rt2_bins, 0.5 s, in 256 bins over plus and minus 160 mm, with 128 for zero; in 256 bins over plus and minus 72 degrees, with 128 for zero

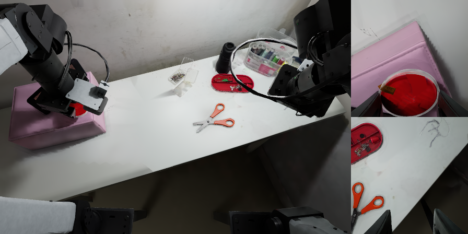R 279 -237 188, 35 -21 -91, -50 -87 0, 40. L 280 277 137, 0 12 -99, -98 19 2, 53. Camera 48 5 569, 42 3 -91, 2 -100 -2

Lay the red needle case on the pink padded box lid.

0 128 128 128 128 128 128 147 132 136 120 128 128 128 129
